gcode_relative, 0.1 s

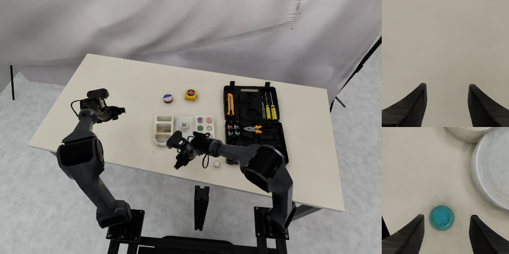R 264 59 52, 21 27 -94, 79 -61 0, 44. L 415 386 136, 36 9 -93, 24 -97 0, 39. Camera -132 15 962, 51 1 -86, 0 -100 -2

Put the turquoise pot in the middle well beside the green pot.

T1 G91 G1 X-1.1 Y0.6 Z-2.2 A0.2 B0.1 C0.2 S44.3
T2 G91 G1 X0.0 Y0.0 Z0.0 A0.0 B0.0 C0.0 S39.9
